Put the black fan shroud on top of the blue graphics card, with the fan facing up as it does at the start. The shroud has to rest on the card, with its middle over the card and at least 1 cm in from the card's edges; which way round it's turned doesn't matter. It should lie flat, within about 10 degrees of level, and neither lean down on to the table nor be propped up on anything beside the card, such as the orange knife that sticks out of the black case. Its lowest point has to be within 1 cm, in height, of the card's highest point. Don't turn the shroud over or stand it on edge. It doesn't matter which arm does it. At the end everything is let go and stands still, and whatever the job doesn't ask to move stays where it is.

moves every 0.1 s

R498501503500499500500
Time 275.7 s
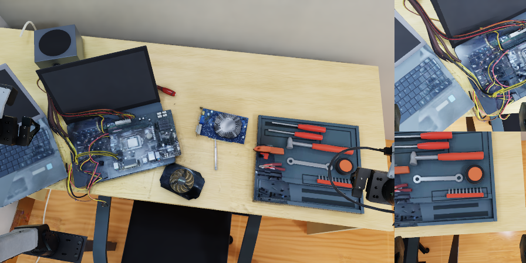C569 R606686290508590544599499483098 L386685326509588547598500482098

R493504513501495500500
R484510528501490500500
R471517545502484500500
R455524559502478500500
R440530567504473501500
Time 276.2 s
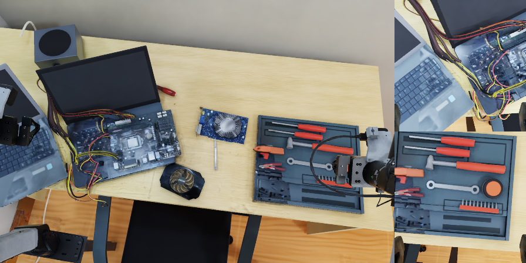C569 R596693303500590543600499501098 L386685326509588547598500482098

R423534570506470501500
R405540566507467502500
R387544558508465503500
R374549545509463504500
R365552529509463505500
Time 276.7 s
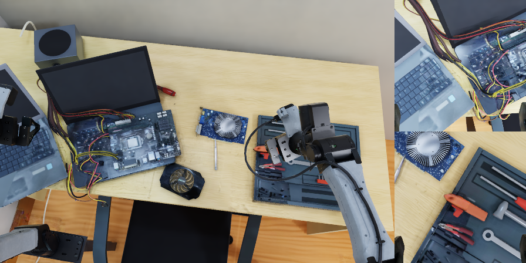C569 R555714324479590539589500546098 L386685326509588547598500482098

R361554510509463506500
R363553493509464507500
R371552477508466507500
R384548467507469507500
R400543461506473507500
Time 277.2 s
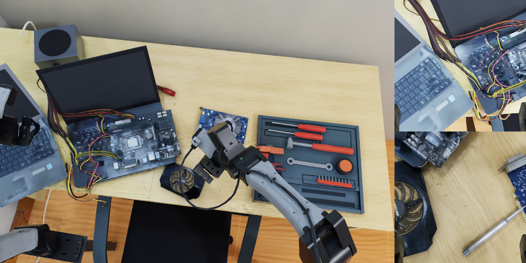C569 R503738317459587528557500582098 L386685326509588547598500482098

R419536461505477507500
R439528467504482507500
R460517479503488506500
R478508491502493504500
R489503498502497503500
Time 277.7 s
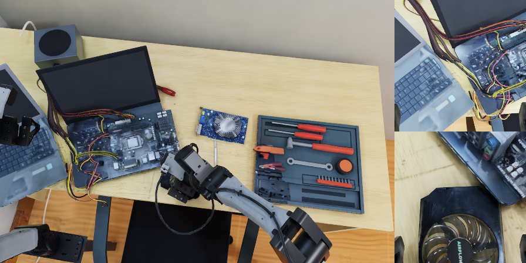C569 R484747306450584522540500591098 L386685326509588547598500482098

R494502501
R496503500
R497504500
R498505500
R499505500
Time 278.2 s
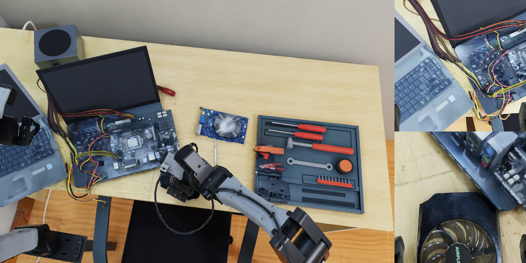C569 R483747306449583524540499591098 L386685326509588547598500482098

R499505499
R500503498
hold
hold
hold
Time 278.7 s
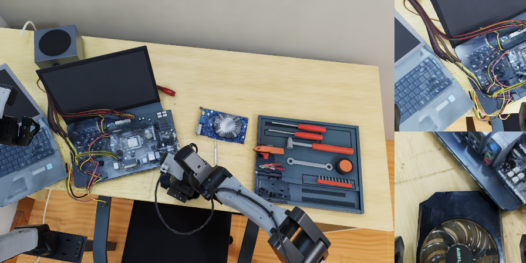C569 R483748306449583523540499592098 L386685326509588547598500482098

hold
R498501501
R496502501
R493507501
R491509502
R491505503
R492503503
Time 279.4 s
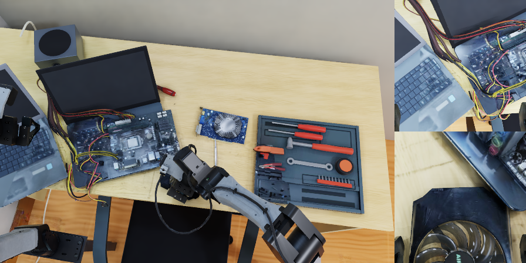C569 R482753306451584521539500592098 L386685326509588547598500482098

R492500503
R492498503
R494501502
R495503501
R496505500
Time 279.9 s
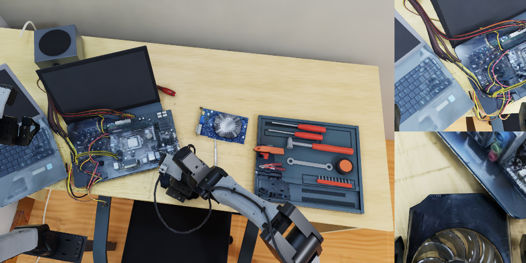C569 R481754307449583522539499592098 L386685326509588547598500482098

R497506500
R498506499
R498507499
R498505498
R498503498
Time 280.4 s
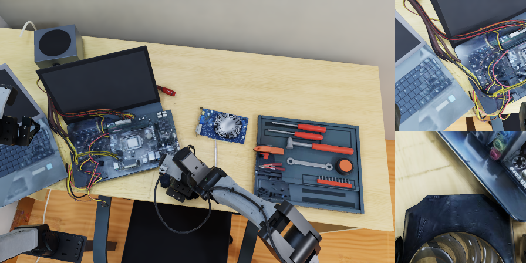C569 R481756307449583523539499592098 L386685326509588547598500482098

R499502498
R499501499
R499501499
R499501499
hold
hold
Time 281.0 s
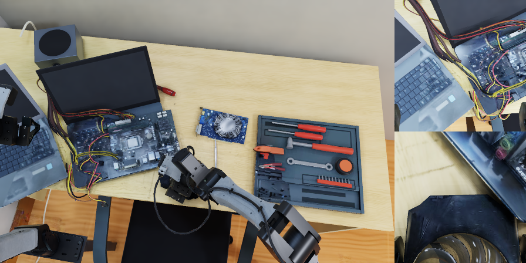C569 R480756307449583522539499592098 L386685326509588547598500482098

hold
hold
R500500501500501500478
R500500501500501500478
R500500500500501500484
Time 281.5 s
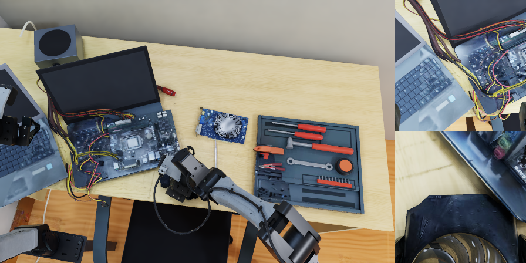C569 R480756307449583523540499592093 L386685326509588547598500482098

R500500500500500500484
R500500500500500500484
R503499500
R505499499
R510498499
R515497498
R518493497
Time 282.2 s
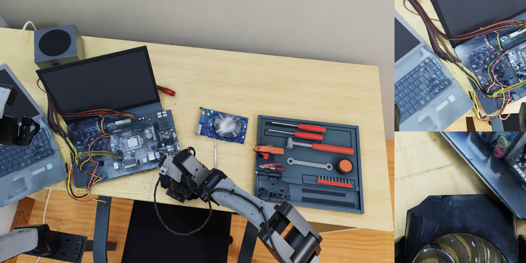C569 R481756306448582524540499592093 L386685326509588547598500482098

R520489495
R518479497
R516470497
R513460502
R510450508501500501490
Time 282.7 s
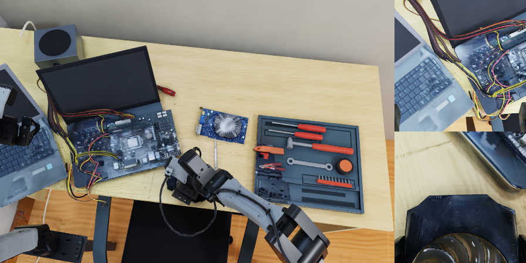C569 R487754305452585521541501591093 L386685326509588547598500482098

R512448522502502503490
R516449533503503504490
R517458529503503504490
R519467530503503503490
R518472530502502503490
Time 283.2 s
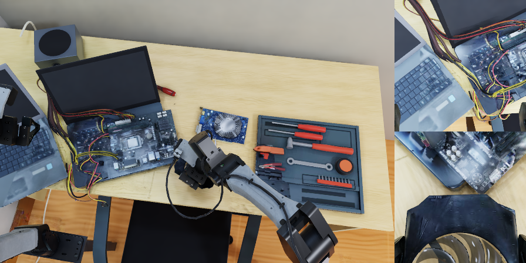C569 R494746316454585525549501587093 L386685326509588547598500482098

R519471536503503503490
R512475528503501503490
R515486528502502502490
R517495528500502500490
R520497534499503500490
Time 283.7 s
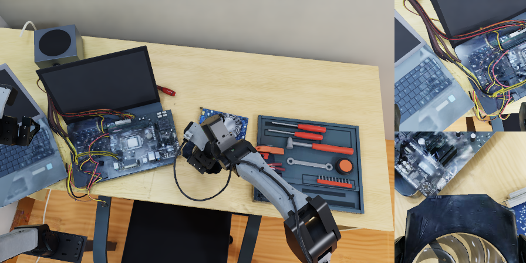C569 R501742328455584531555500583093 L386685326509588547598500482098

R515493527
R517491529501502502490
R517492529501502502490
R518494536501503502490
R514495527
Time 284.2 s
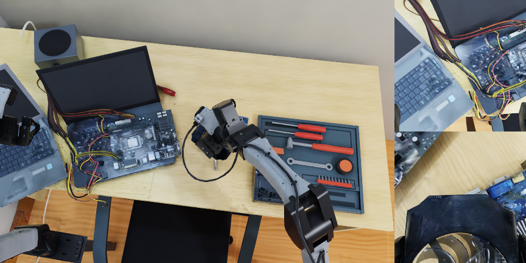C569 R508743341457584534562500579093 L386685326509588547598500482098

R517496528501502501490
R516497526501501501490
R514496529501501501490
R511495521
R510496516501500501490
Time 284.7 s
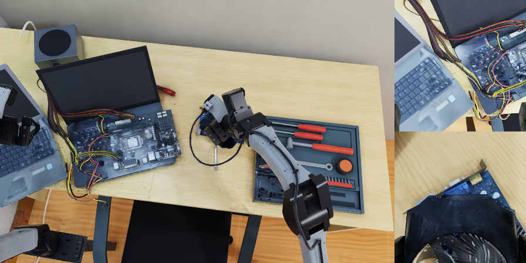C569 R515745351460584536567500575093 L386685326509588547598500482098

R508496513501500501490
R507496514
R507496515501500502490
R507494512
R506494510
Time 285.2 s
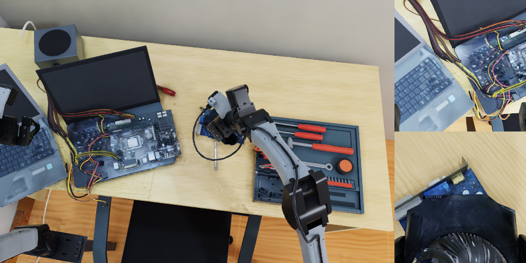C569 R518747355461584537569500573093 L386685326509588547598500482098

R504494508
R503495508502499502490
R503496509
R503495509
R502494509502499502490
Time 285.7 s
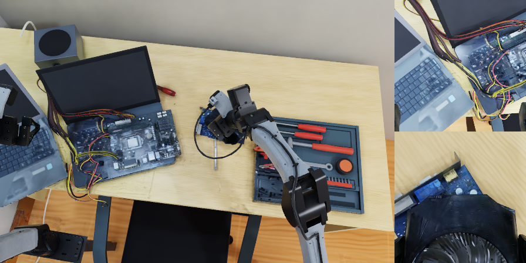C569 R519749356461585536569501572093 L386685326509588547598500482098

R501491508503498502490
R500488507503498502490
R500487507503498502490
R500487507503498502490
R501490505502498502490
